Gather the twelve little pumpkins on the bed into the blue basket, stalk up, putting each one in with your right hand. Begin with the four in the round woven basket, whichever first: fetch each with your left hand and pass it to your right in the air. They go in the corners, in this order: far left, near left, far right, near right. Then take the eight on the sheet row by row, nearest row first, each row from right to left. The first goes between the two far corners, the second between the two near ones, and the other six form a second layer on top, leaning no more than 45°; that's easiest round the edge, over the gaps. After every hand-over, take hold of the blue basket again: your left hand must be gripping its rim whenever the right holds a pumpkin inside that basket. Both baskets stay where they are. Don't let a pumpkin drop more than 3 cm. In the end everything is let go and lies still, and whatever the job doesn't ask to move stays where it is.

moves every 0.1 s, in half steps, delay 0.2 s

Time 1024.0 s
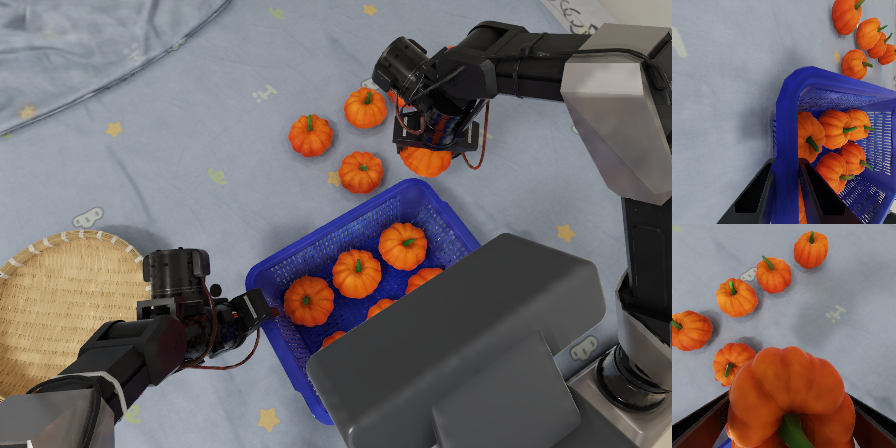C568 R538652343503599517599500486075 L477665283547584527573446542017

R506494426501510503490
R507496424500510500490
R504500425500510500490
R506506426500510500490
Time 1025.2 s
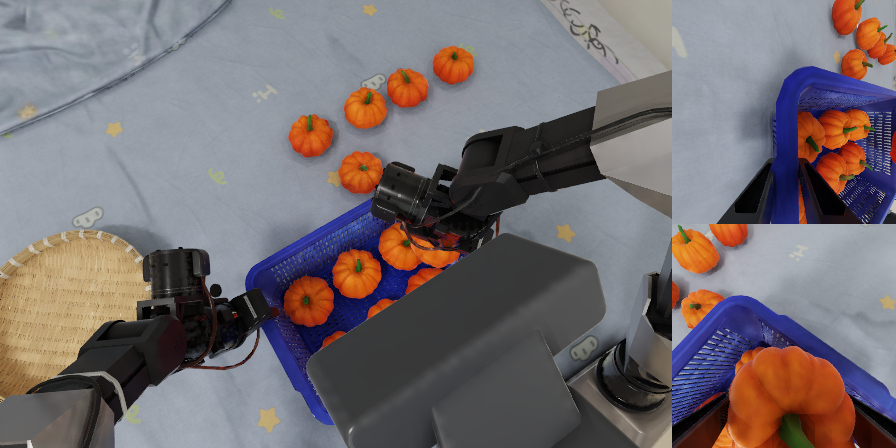C568 R540659310505599516593501464074 L477665283547584527573446542017

R502522497500502500490
R504524498
R504520498
R502518497
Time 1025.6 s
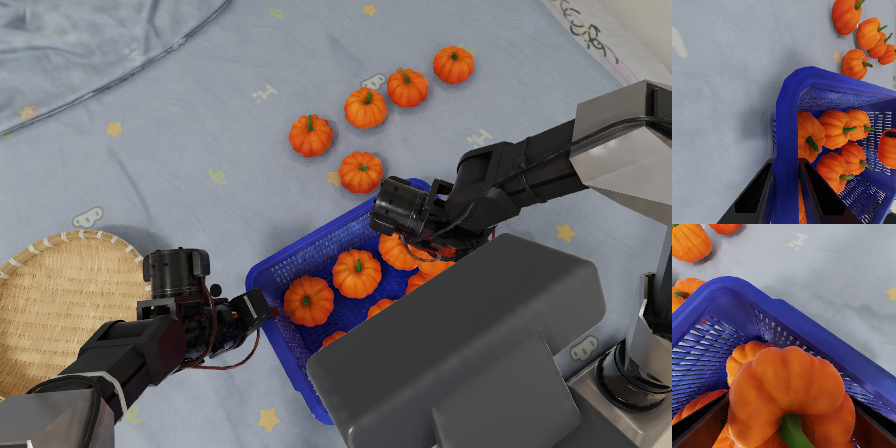C568 R540664308505599516593501464074 L477665283547584527573446542017

R503518499
R503518499
R503518499
R503512499501500498514
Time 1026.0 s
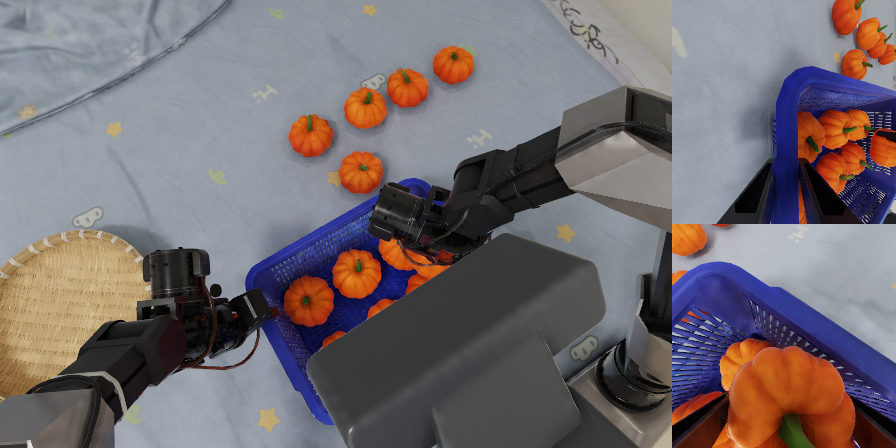C568 R539667308505599516593501464074 L477665283547584527573446542017

R503506499500500500511
R503502499500500500508
hold
hold
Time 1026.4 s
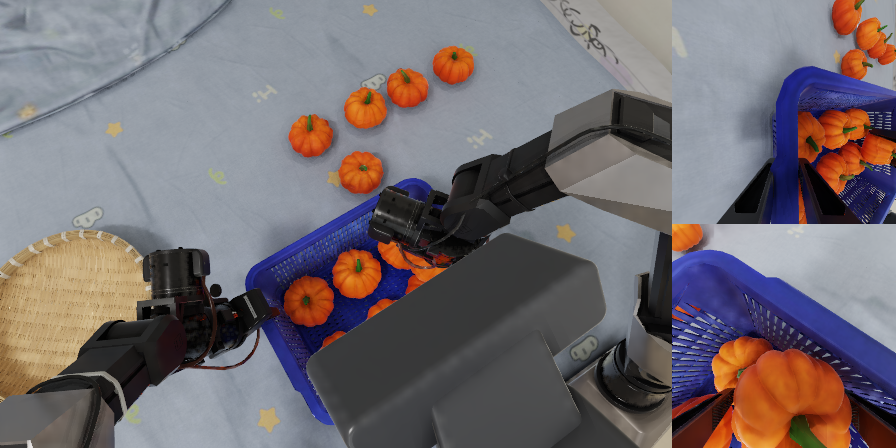C568 R540668307505599516593501464084 L477665283547584527573446542017

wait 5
R500478500
R500458500
R489440510501496503500
R481432519502490504500
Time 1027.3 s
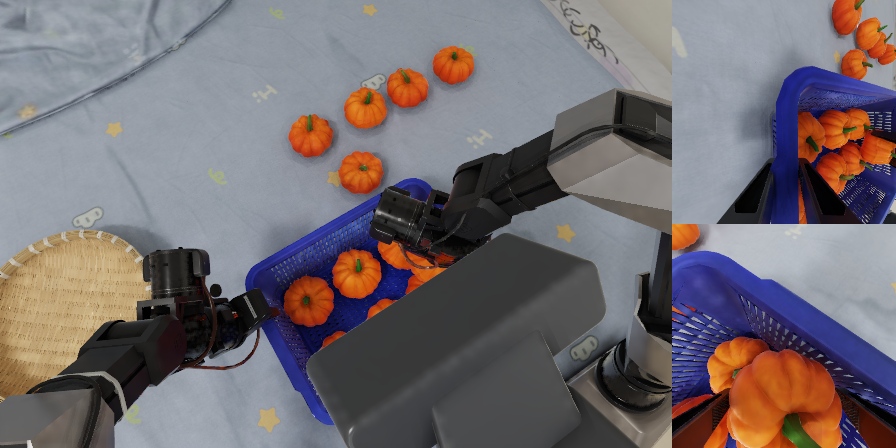C568 R541667307507599515593499464084 L477665283547584527573446542017

R471446536505482503500
R464462551507476504500
R462482559507474504500
R465494561506474501500
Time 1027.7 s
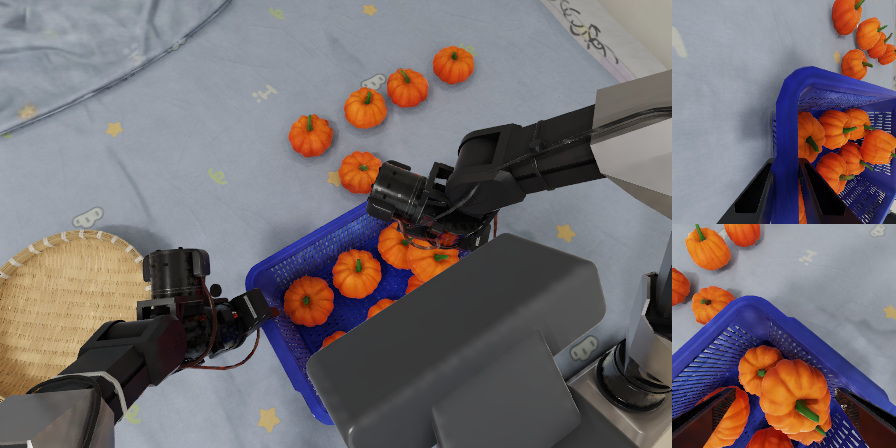C568 R537656312504598518597501474084 L477665283547584527573446542017

R465502561506474499509
R462506561506472501509
R462510561506472501506
R463512560506472501500
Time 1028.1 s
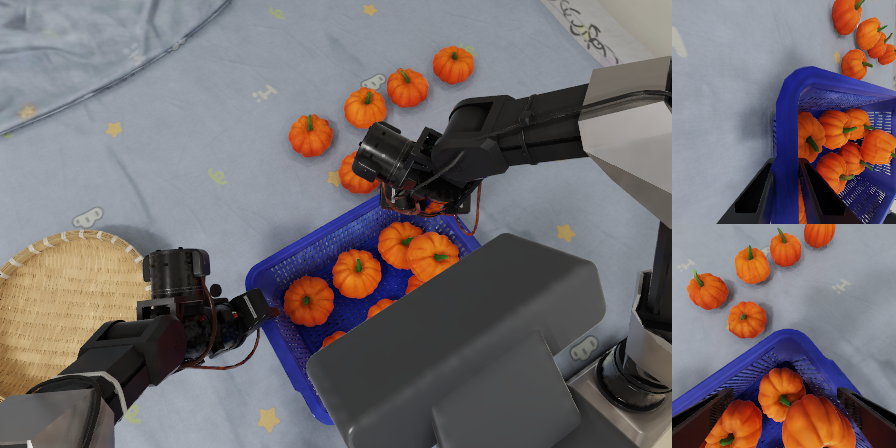C568 R531654324500597523600501496090 L477665283547584527573446542017

R463514560506472501500
R463516560504472500500
R477512537503486499500
R480514532503490499500
